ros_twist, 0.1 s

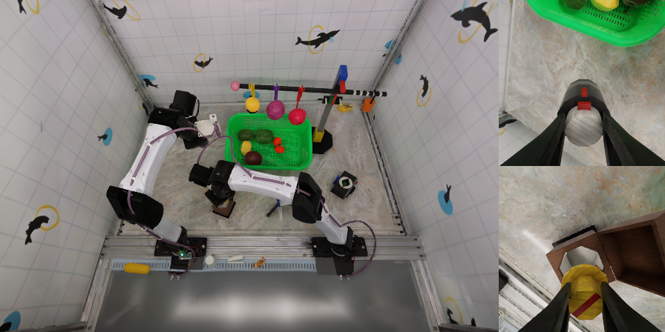R 164 141 116, 15 15 -98, 70 -71 0, 24. L 346 215 249, 41 -10 -90, -88 -29 -37, 29. Camera -177 1 945, 50 4 -87, 1 -100 -4

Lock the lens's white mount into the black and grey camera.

right_twist: {linear: {x: 0.003, y: -0.005, z: 0.001}, angular: {x: 0.00, y: 0.00, z: 0.00}}
right_gripper: {position: 0.012}
left_twist: {linear: {x: 0.000, y: 0.000, z: 0.000}, angular: {x: 0.00, y: 0.00, z: 0.00}}
left_gripper: {position: 0.018}
